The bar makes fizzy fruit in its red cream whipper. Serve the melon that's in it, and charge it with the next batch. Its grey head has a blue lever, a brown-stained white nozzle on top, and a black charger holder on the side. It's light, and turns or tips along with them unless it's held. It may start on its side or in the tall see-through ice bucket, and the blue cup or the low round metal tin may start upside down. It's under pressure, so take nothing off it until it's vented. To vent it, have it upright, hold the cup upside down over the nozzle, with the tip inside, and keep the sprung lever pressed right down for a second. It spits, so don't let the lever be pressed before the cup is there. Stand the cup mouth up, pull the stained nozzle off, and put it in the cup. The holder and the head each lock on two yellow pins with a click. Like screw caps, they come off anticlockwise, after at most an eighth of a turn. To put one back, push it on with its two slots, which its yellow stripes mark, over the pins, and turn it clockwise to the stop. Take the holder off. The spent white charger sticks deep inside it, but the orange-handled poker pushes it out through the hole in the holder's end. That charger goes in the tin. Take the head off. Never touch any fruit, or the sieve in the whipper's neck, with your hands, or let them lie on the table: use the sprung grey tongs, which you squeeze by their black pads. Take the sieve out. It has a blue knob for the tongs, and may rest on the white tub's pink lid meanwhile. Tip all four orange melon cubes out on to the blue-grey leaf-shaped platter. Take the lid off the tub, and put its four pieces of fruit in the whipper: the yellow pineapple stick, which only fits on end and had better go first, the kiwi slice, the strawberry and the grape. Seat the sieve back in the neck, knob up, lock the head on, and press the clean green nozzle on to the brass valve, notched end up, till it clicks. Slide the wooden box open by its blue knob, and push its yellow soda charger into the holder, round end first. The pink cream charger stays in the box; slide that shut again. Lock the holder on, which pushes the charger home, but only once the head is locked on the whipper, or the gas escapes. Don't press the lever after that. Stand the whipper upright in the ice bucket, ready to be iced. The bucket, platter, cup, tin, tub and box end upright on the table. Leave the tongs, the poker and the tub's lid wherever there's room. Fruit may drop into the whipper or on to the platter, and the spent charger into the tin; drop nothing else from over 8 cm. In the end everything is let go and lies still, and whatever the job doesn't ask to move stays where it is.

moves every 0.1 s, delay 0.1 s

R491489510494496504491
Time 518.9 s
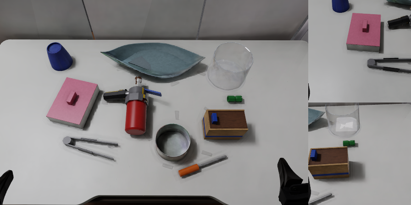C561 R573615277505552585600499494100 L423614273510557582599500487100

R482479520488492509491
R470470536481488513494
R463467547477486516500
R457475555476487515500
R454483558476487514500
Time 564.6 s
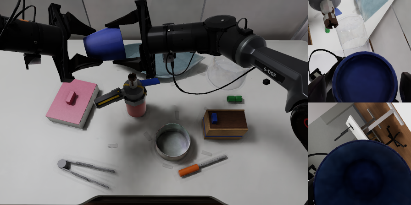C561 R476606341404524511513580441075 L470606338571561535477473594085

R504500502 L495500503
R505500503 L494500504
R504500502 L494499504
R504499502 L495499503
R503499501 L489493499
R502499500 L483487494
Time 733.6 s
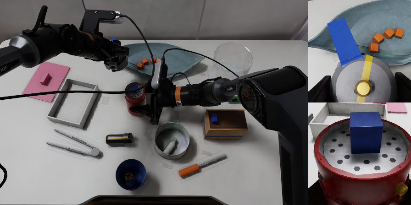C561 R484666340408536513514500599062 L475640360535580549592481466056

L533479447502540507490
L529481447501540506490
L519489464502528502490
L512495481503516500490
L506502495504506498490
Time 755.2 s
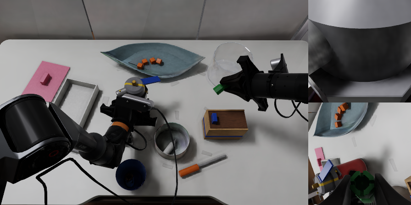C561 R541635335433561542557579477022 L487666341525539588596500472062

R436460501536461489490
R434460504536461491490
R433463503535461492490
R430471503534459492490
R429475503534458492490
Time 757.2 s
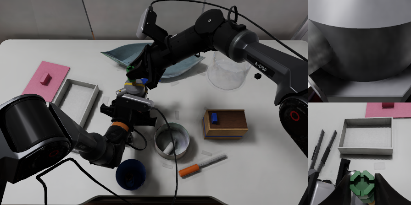C561 R485629338422563500512516598022 L487666341525539588596500472062

R501498501
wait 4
R502501500
R503503500
R504505500
R504506500
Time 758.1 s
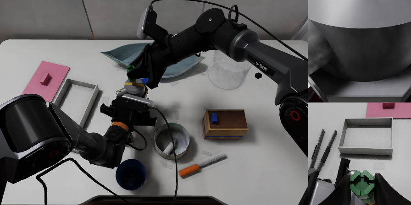C561 R486628339422563500511515598022 L487666341525539588596500472062

R503508499
R502509499
R500511499
R499512499
R499511500
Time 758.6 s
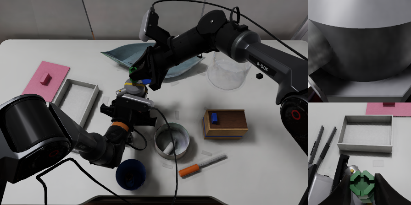C561 R487630338422563499510514599022 L487666341525539588596500472062

R499513501
R499514501
R500513501
R500514501
R500514501
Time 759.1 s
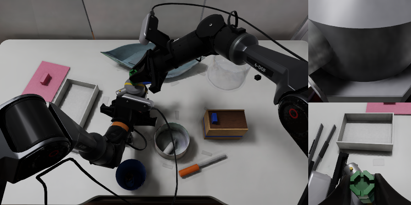C561 R487633338422563499510514599022 L487666341525539588596500472062

R500514501
R501515500
R502517499497502501490
R503517499497501500490
R503518498497501500490
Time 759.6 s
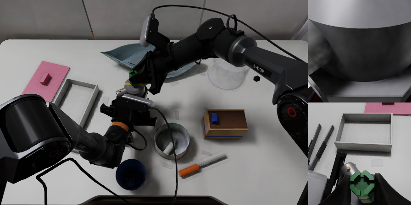C561 R487634339421561500510513599022 L487666341525539588596500472062

R503520498497501499490
R503520498497502499490
R503519498497502498490
R503519498496502498490
R503518498496501497490
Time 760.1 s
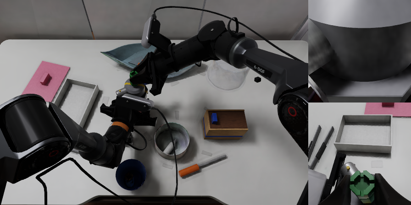C561 R487635339420560501510513599022 L487666341525539588596500472062

R503516498497501498490
R502514498497501498490
R503512498497501498490
R502512498497501498490
R502511498498501498490
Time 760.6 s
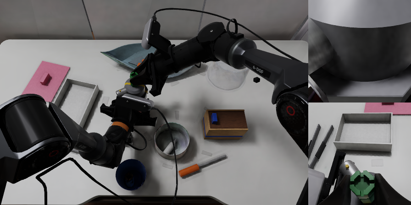C561 R487636339420560500511513599022 L487666341525539588596500472062

R503514498498501498490
R504517497498500498490
R504519497498500498490
R504521497498500497490
R504518497498499497490
R503515497498499497490
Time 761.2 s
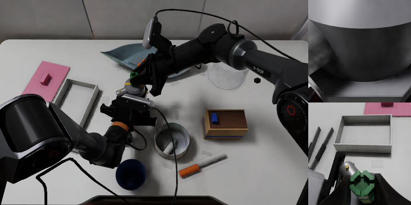C561 R487636339419558501511514598022 L487666341525539588596500472062

R502508498498499496490
R501502498498500496490
R499496499498500496490
R498491500499499497490
R499490500
R498489500
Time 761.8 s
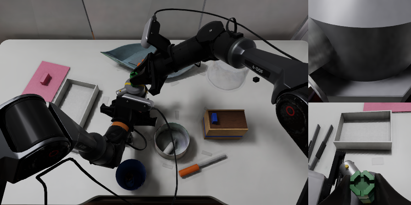C561 R487636339421562500513516598022 L487666341525539588596500472062

R498489499
R499490499
R499490499
R499490499
R498490499
R499490500
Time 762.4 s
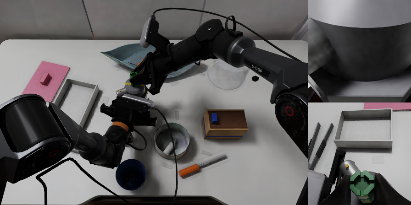C561 R487636339422563500512516598022 L487666341526539588596501472062

R498491500
R498491500
R498492500
R498492500
R499495500
R499498500
R500501500
R501503500
R501503500500501501515
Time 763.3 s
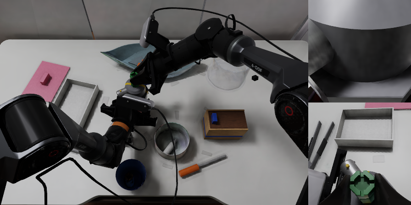C561 R487636339422563499511515598022 L488666341526539588596500472062

R501503500500501501515
R501503500500501501511
R501506500
R501508500
R502509500
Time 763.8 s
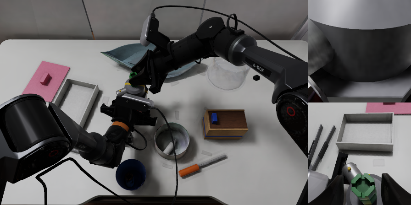C561 R487634339421561499510515598035 L488666341526539588596499472062

R502509500
R501507501
R501505502
R509496502 L500500499500500501514
R518489501 L500500499500500501505
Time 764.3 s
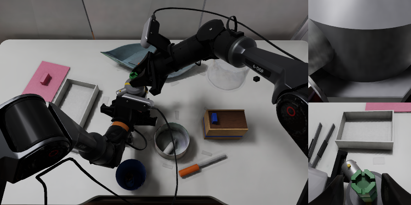C561 R487635339421562500511515598035 L487667341526540588596499473065

R527485498499503499500
R532483494498504498500 L502492502504501501500
R540497487493517492500 L503490502505502501521
R546511481489529488500 L503491503505501501521
R553523477487541483500 L502492502504501500511
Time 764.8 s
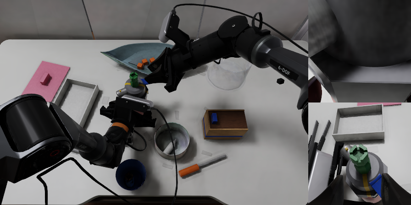C561 R501632336425566508528519594035 L487668340524542587596499473087

R558528479487548481500 L501494502
R560528478488551481500 L499493492
R557526478488548482500 L496491482
R540517486493534487500 L497492484
R538515487493532488500 L497487479
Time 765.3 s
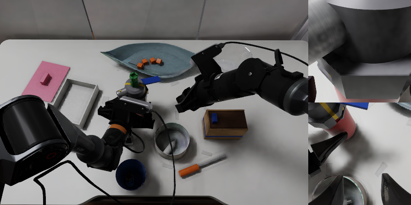C561 R524643326460586532583519552035 L485666337525540588596502472087

R527510492496523491500 L498489485
R535514487494530488500 L497486479
R526510491496522491500 L498490485
R533512487494527489500 L497486480
R538514483493529487500 L495481477
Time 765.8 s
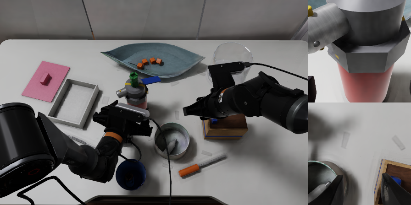C561 R536648321484593534598510518035 L484662331525540588596501472087

R530511487495522490500 L495484477495504503460
R518505493498512493500 L495490481492507507460
R506500499500503496500 L495502483484518517474
R502499500 L494510484479527524494
L493514483477535529500
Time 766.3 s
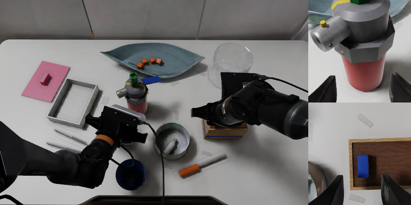C561 R543651317499595530600502498035 L481657324530554579591508460048

R501499501 L494514480478540531500
L494514478480543529500
L495512479481543526500
L492514477481544523500
L489516474480545522500
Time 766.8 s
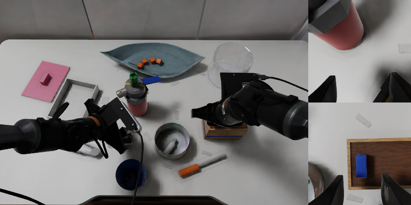C561 R544651317500595531600500499035 L476663317535585540549520415048

L488516471478544517500
L487518469476540514500
L490513476483527509500
L495507485490515505500
L499502493496506502500
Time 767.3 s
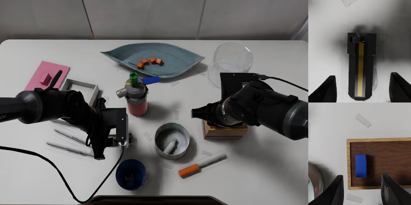C561 R544651317500595531600500499035 L471668309530595504505503400048

L501500496497503500500
L501500497497502500500
L501500497497502500500
L501500497
hold
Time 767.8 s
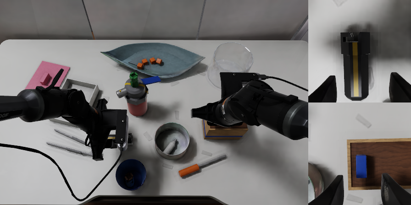C561 R544651317500595531600500499035 L471668309529596502502501400048

hold
hold
hold
R500506503 L501507502
R500513506 L502513505
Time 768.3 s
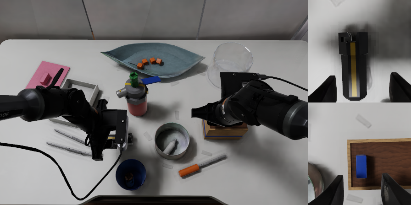C561 R544651317500595531600500499035 L471668308529596501502500400048

R500519509 L504521507
R500523510501499501500 L505524509
R501521508 L506521509503499500500
R502518504 L506517508503499500500
R503512501 L504509506503499500500
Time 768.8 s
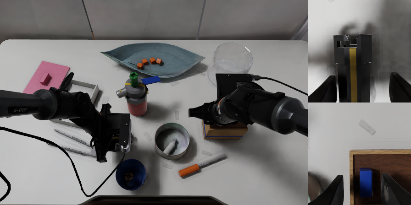C561 R542657321499595532600501500035 L472677309529596499502498400048

R503508499 L503504504
R503506498 L503501503
R503506498 L502500502
R503506497499500500471 L502500502502500500470
R503506497499500500471 L502500502502500500470
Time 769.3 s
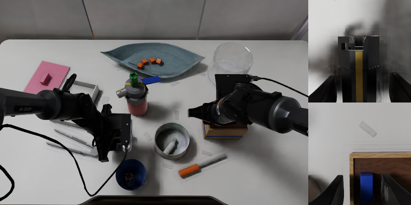C561 R543658321499595532600501500023 L473678310529596500503499400035

R503504498499500500484 L502500501502500500483
R501503498499500500495 L501500501501500500491
R501503498499500500495 L500500501501500500491
R501503498 L500500500500500500491
R501503498
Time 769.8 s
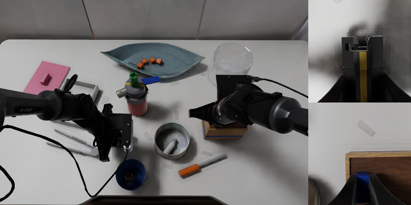C561 R543658321499595532600501500012 L473678311529596501503500400028

R501503498
R501503498
R501503498
R500503498
R500503498
R500503498
R501503498
R511503498 L500494500
R521503499 L499489499
R532503499 L499481496
R537503499 L500474492
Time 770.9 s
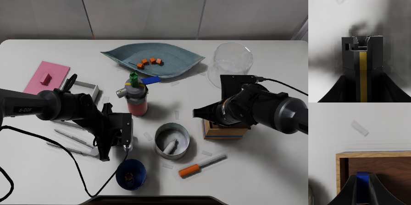C561 R548658321499595532600501500012 L473676311529596502503501400028

R540503499 L500474489
R540503499500500499490 L499476486
R534503499 L498485488
R529503499 L497493491
R519503499 L496498493
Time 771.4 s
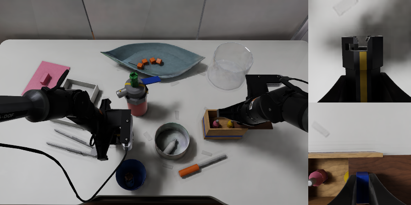C561 R563658322500595532600500500012 L474668309530595503503502400028

R512503499 L496499494
R505503499 L497499494
R502503499 L497500495
R500503499 L498500496
R500503499 L499500497
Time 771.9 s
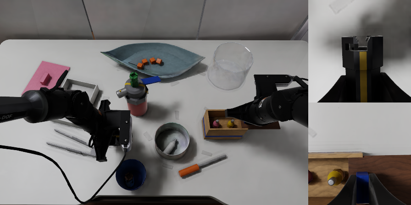C561 R566658322500595532600500500012 L474668308529596502503501400028

R500503499
R500503499
R500503499
R500503499
R500503499499500500520
R500503499499500500520
R500503499500500501515
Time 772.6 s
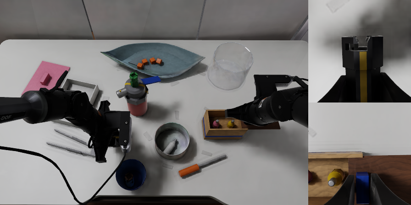C561 R566659321500595531600500500029 L473668307529596501503501400028

hold
hold
R499499501
hold
hold
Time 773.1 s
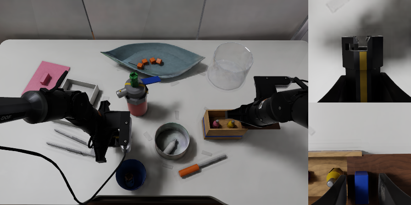C561 R566659321499595531600501500030 L473668307529596501503501400028

hold
R500489498
R500480494
R500475492499499499492
R499473493499497498492
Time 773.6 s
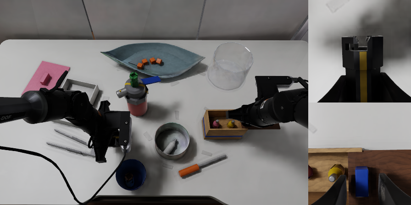C561 R567656319499595531600501500027 L473668307529596501503501400028

R496480496496485494500
R494487499494473490500
R493491500493460487500
R493492501492453486500
R494493500491450487500
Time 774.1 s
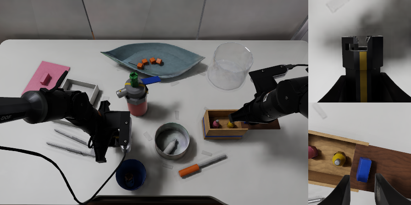C561 R565650319501597525593490536023 L473668307529596501503501400028

R494494500491450488500
R493496499492451491500
R491499499492453493500
R489504500491453496500
R488508501490453498500
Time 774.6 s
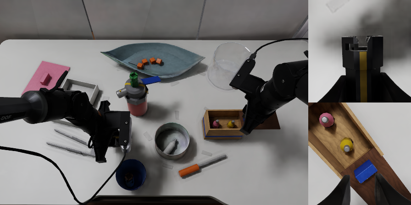C561 R563650319499599514548488587023 L473668307529596501503501400028

R487512502490455501500
R487514502490459502500
R492509500493473502500
R496504499496486501500
R499500499498496501500
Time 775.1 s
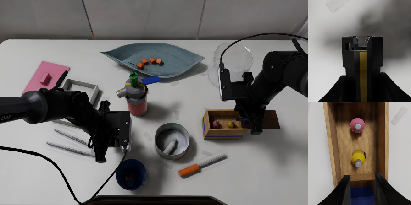C561 R559654320493600503501497600023 L473668307529596501503501400028

hold
hold
hold
hold
hold
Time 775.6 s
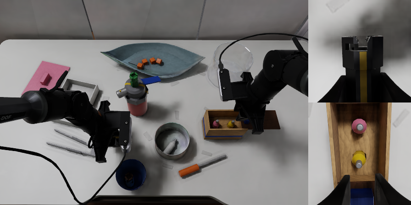C561 R559654320492600502501498600023 L473668307529596501503501400028

hold
hold
R499508500
R499516499
R498524499
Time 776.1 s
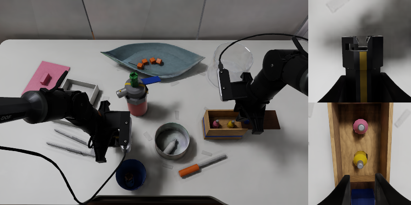C561 R559655320492600501501500600023 L473668307529596501503501400028

R498529498
R498526498
R498520499
R498512499
R498507499
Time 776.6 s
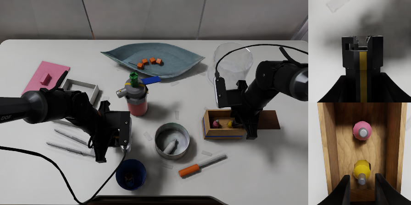C561 R559664320492600501502500600023 L473668307529596501503501400028

R498504498
R499503497
R499503497500500500478
R499503497500500499478
R499502498500500499491
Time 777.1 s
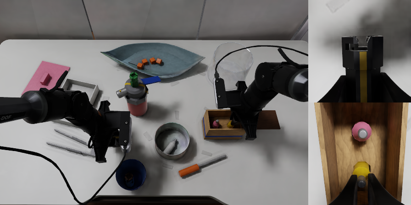C561 R559664320492600501502499600007 L473668307529596501503501400028

R499502499500500500494
R499502498500499500494
R499502498500499500494
R499501498
R499501499
R499502499
R499501498
R499501498
R499502498
R499502498
R499502498
R499495498 L502485505500491491490
R499489498 L505471509500483483490
R499480498 L517453516501484476490
R500471499 L528443523502488473490
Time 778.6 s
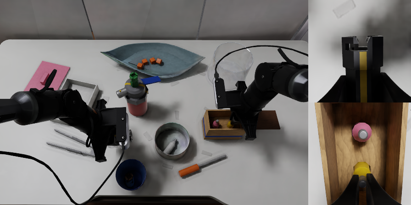C561 R558663320492600501502499600007 L475661309541591506515500401028

R500459499 L537440524503501474490
R500452500 L543438526504510474490
R500452500 L541444525503521476490
R501455500 L536452522502528479490
R495464499500507502494 L522472513501521487490
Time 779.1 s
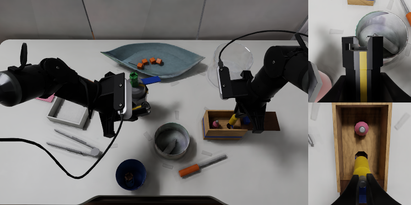C561 R558649320491600500501500600007 L490639318569573500500500400028

R490471499499514505494 L511486506500512493490
R478471498497528512494 L503495502499503497490
R467468498495538519494 L502497503
R460462498493545523494 L501497504
R458458498491548525494 L501497504
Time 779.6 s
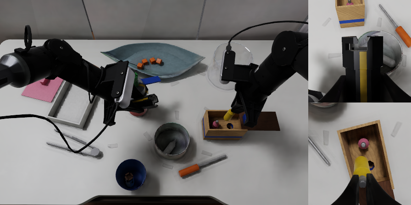C561 R549639318476597500536509593007 L493637319572569493490500401028

R458455498487547527494 L501497503
R458453498485546528494 L501497502
R458460497481543529494 L501499502
R460467496478542529494 L500500501
R464476496474540529494
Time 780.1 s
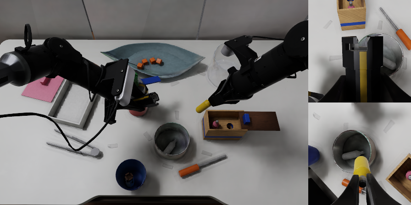C561 R532626317445583504574547549007 L493636320573568493490500400028

R467482497472539529494
R472483501471538528494
R475483505471538527494
R481483508473535525494
R485483509475531523494
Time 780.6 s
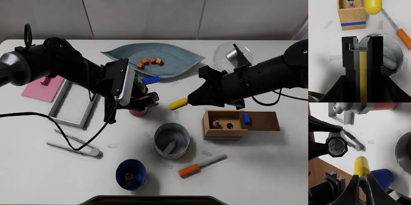C561 R520622316422561509560578483007 L493636320573568493490500400028

R492486507485520515494
R497488505493511508494
R500490503499504503494
R501491502
R501491502
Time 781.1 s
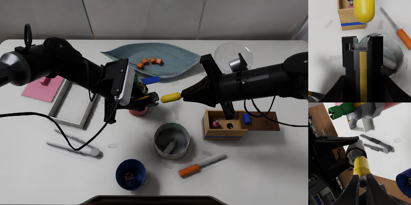C561 R517621317417554514546580461007 L493636320573568493490500400028

R501491502
R501492501
R500494501
R499495501
R499497501
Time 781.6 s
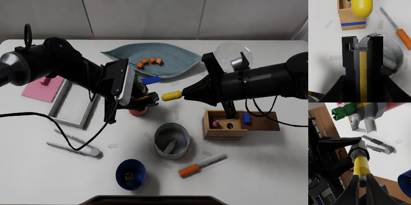C561 R518619318417553515545581462007 L493636320573568493490500400028

R499498500
hold
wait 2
R498500499501501498494
R496500499501502497494
R497501500501503497494
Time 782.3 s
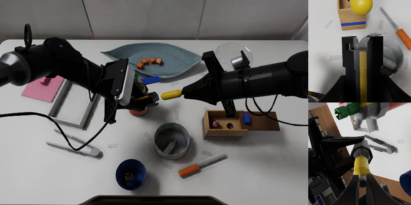C561 R517618317417553516544581462007 L493636320573568493490500400028

R499503500500502497494
R501505500
R501506499
R501505499
R501505500
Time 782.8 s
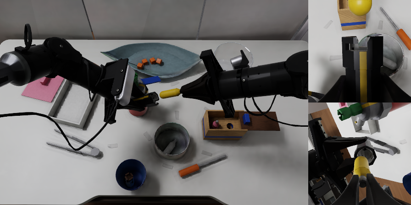C561 R517618318418554518544581461007 L493636320573568493490500400028

R501504500
R501503499
R500502499
hold
hold
